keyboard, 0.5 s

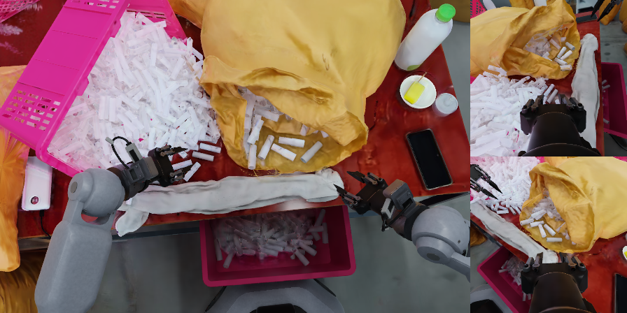R 266 1018 196, -38 78 51, 75 -7 66, 45. L -114 1041 258, 52 74 41, 41 21 -89, 40. Camera 1144, 0 97 24, 100 0 0

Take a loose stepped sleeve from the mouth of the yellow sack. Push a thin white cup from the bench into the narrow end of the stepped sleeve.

R> a68 f26 w43 k4 q9 l7 x1 L> a1 f26 w28 k8 e22 j12 x1
